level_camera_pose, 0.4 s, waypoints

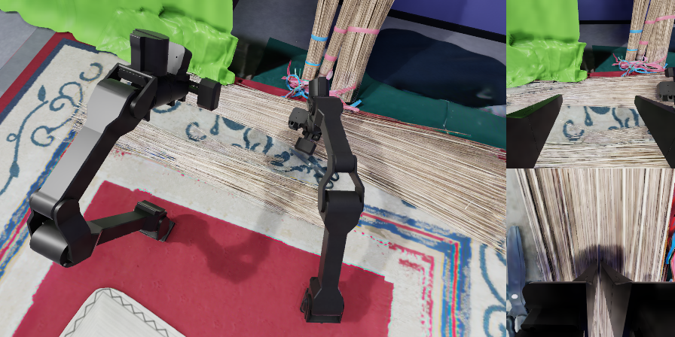R 213 758 425, 15 95 26, 44 -30 84, 3. L -138 493 421, 32 62 71, 92 -2 -40, 86. Camera 795, 0 93 36, 100 0 0
R553689356515595526544470584003 L465623355532562571592498460086

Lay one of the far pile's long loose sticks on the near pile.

R554682357515595526544470584000
